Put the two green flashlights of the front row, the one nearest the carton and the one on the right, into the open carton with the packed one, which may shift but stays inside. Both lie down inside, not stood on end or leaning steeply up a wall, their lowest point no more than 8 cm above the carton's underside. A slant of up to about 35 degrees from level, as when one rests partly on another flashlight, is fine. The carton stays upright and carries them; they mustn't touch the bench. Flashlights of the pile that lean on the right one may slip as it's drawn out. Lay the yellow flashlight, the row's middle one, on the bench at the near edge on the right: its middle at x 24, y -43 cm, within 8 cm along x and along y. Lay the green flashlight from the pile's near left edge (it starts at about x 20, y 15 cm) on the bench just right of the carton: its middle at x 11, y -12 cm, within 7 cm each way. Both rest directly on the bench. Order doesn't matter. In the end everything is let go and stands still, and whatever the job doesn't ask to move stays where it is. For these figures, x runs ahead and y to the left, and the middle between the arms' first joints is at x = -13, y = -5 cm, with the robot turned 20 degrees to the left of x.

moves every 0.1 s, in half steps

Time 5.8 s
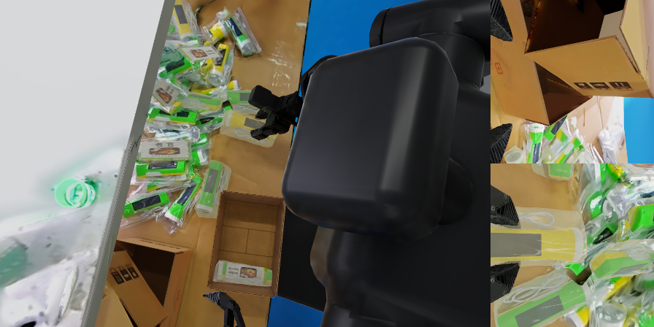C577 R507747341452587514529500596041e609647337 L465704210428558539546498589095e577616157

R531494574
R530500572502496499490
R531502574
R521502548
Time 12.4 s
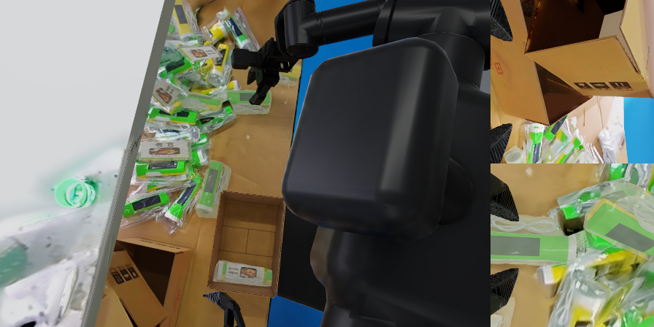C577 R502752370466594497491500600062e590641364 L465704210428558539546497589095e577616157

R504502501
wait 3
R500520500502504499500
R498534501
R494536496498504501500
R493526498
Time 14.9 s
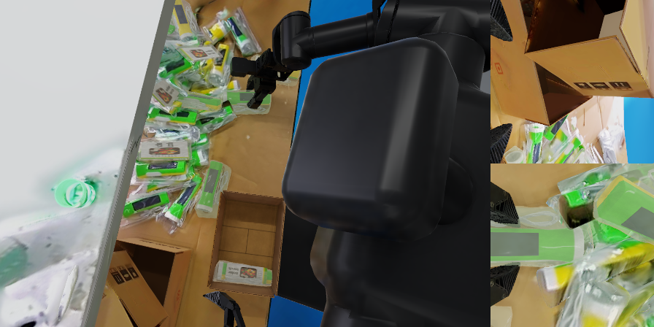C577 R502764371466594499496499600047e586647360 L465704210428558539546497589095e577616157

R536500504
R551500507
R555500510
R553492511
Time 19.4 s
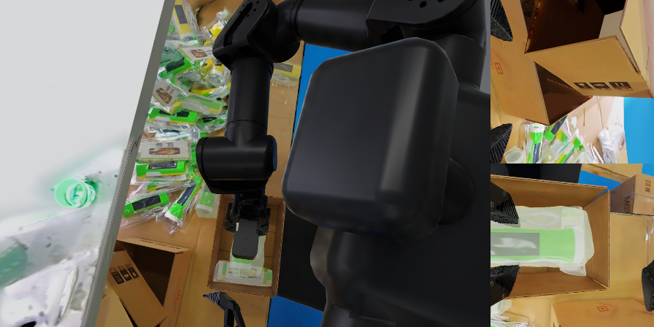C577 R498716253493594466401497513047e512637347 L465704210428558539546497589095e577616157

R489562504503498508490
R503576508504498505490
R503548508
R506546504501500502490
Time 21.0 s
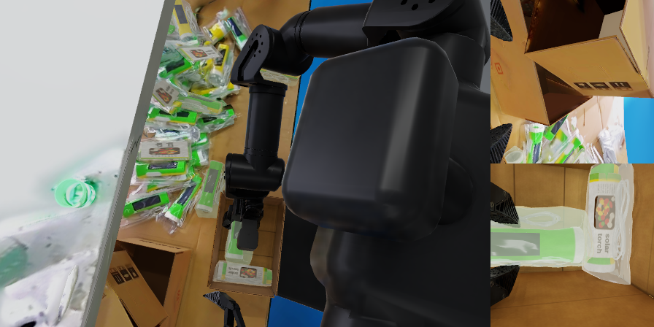C577 R494756257482593468402485513047e519646342 L465704210428558539546497589095e577616157

R505520496
R505516496e515514495
R506516498e518516496
R508516497
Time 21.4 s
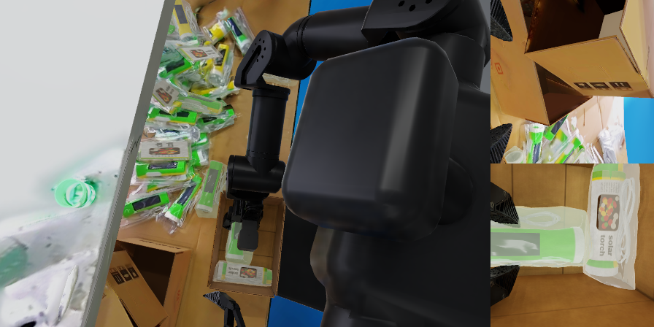C577 R494760256482593468402486512047e521648340 L465704210428558539546497589095e577616157

R504516501
R504510499
R503504497500500500514
R503504497500500500511
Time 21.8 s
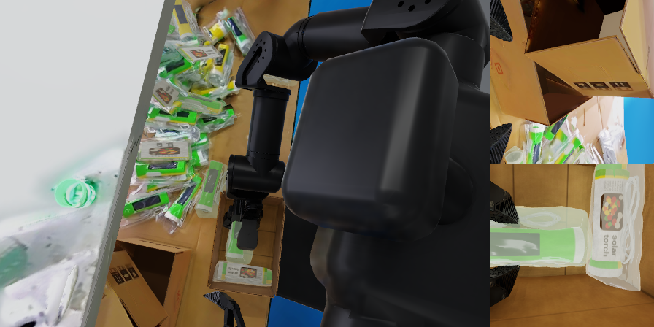C577 R494761257483593468402486513051e522649340 L465704210428558539546497589095e577616157

R503504497500500500509
R503504497
R503504497
R503504497
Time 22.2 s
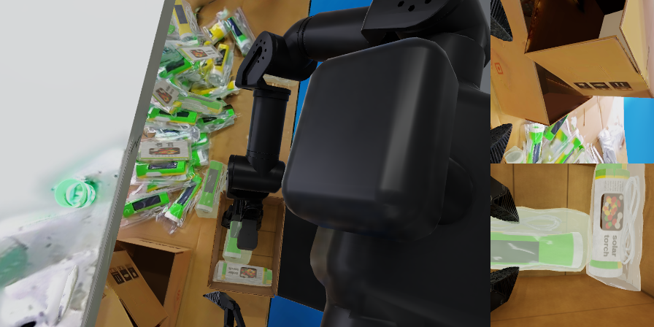C577 R494761257483593468402486513056e521649340 L465704210428558539546497589095e577616157

R503504497
R503504497
R503504497
R503504497
R503504497
R503504497
R503504497
R503504497
R503504497
R506474492
R509442488
R508406482
R502388487
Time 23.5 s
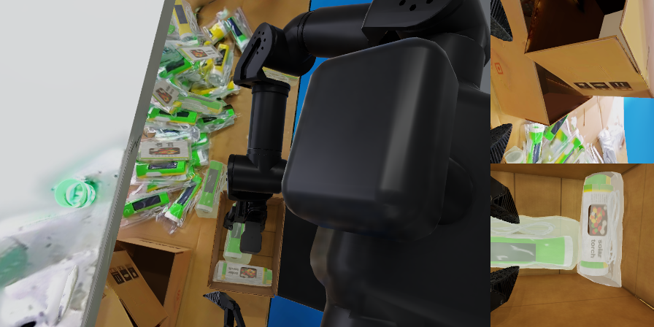C577 R497749255483594469402487513056e520647343 L465704210428558539546497589095e577616157

R498380488e504490522
R495380491497502503500e507496514
R499382496496506501500
R497384503
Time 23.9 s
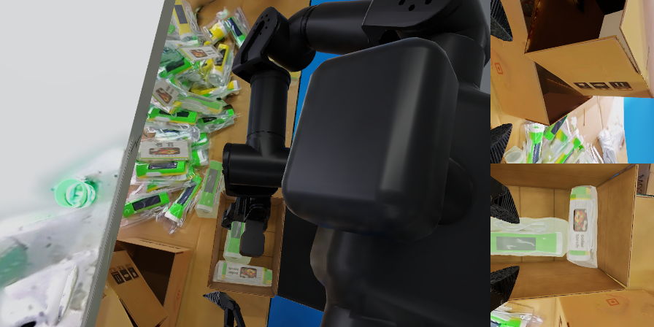C577 R496725256482594470402486514056e520645347 L465704210428558539546497589095e577616157

R482416526496504501500
R474450546498506501500
R470466564
R479478537e483454540
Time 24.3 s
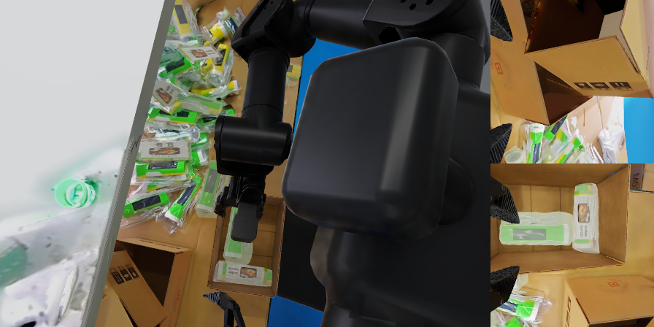C577 R492714263482593469402486517056e521640354 L465704210428558539546497589095e577616157

R475490543e483444547
R468500565501502502500
R463500581
R480500556
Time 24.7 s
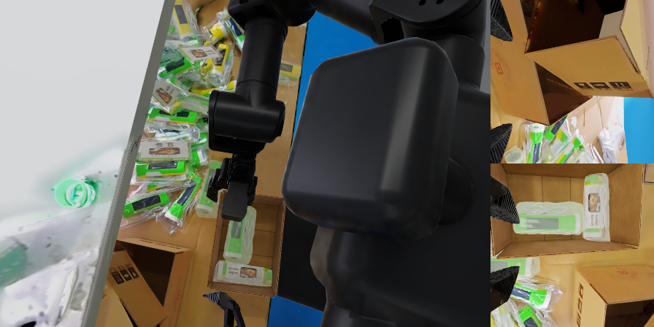C577 R487714274481593468403486518056e520629364 L465704210428558539546497589095e577616157

R478500552503504501500
R476500557
R469500575e518448545
R477500555
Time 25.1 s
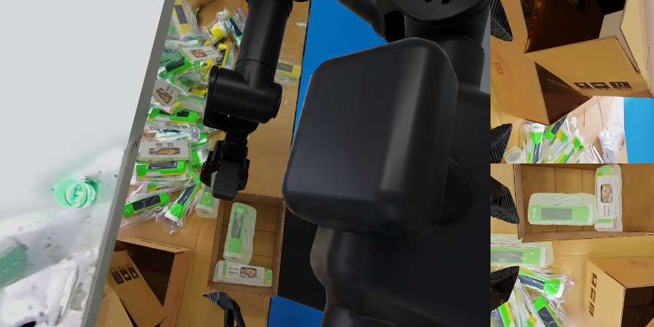C577 R483713282480593468403486519056e523622370 L465704210428558539546497589095e577616157

R475512554504504501500
R475524556502504499500
R470532570502506499500
R483522548
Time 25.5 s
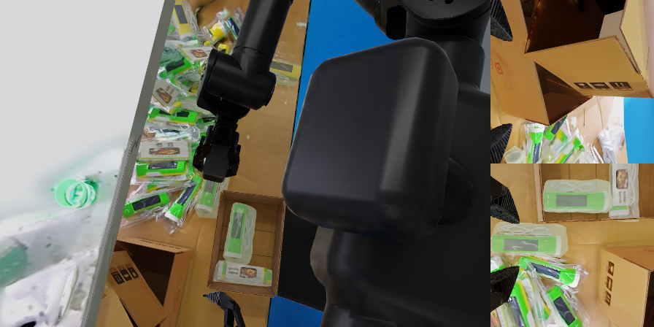C577 R477717294479593469403485521056e526618375 L465704210428558539546497589095e577616157

R489538529
R489558517499500496500
R495576521500500494500
R501550515
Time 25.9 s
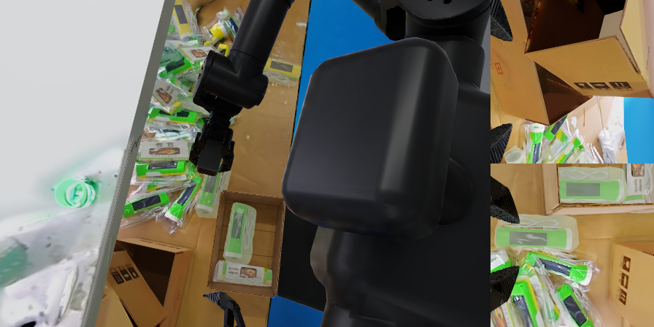C577 R473727299480593469403486522056e526621374 L465704210428558539546497589095e577616157

R506552504
R499564498e503540480
R504576501501500496500e504546475
R509554497
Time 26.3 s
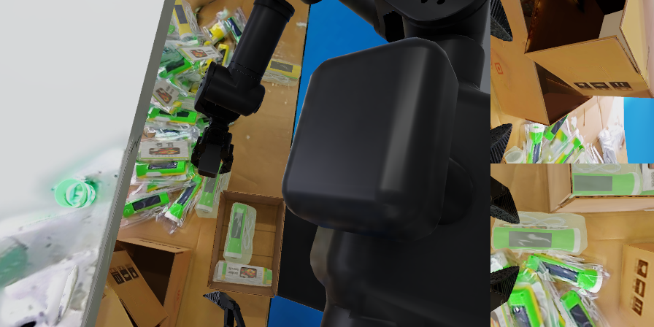C577 R473739299481593470403487521056e526626371 L465704210428558539546497589095e577616157

R505544496
R501542497
R504540499501500496500
R506534498
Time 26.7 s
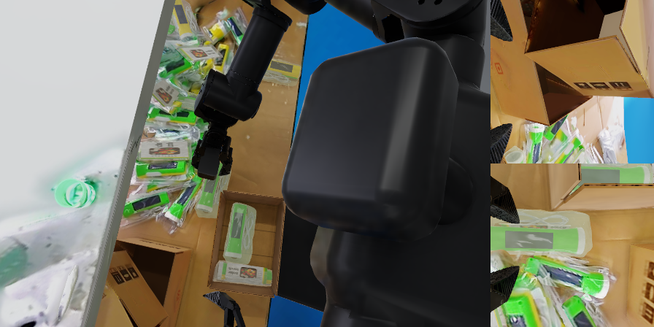C577 R472746299482593469403488522056e526630368 L465704210428558539546497589095e577616157

R503526497
R508522497
R506520498
R506520498
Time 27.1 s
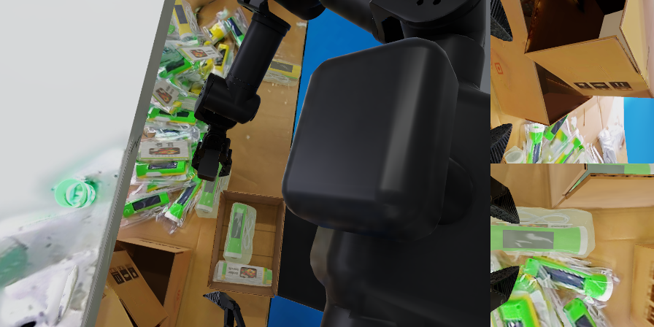C577 R471750299482593470403488522056e525632366 L465704210428558539546497589095e577616157

R506518498
R506518498
R506514498
R506508498
